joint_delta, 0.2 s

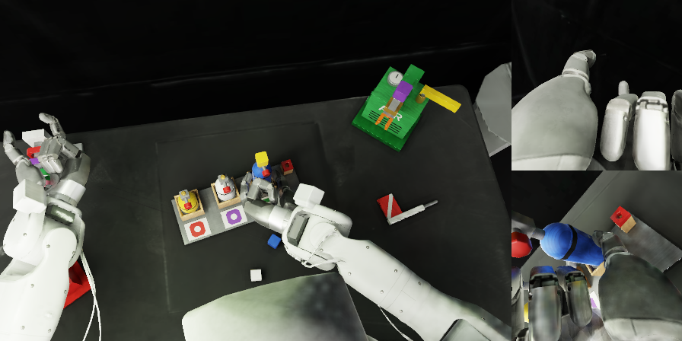R joints 27 -27 45 97 108 -12 19, 487 -49 68, 96 -8 -27, -9 -100 0, 39, tips -55 -71 200, -52 -120 200, -27 -76 100, -7 -79 93, 14 -82 85. L joints 29 -50 65 95 90 -5 10, 588 363 263, 82 39 41, 54 -77 -34, 54, tips -52 64 198, -50 128 198, -26 77 98, -6 78 94, 16 80 88. Camera 170 25 1028, 32 -6 -94, -18 -98 0

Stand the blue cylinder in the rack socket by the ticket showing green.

R500500499496499499496461t500500500i500500500l500500500 L500500500500500500500502t500500500i500500500m500500500
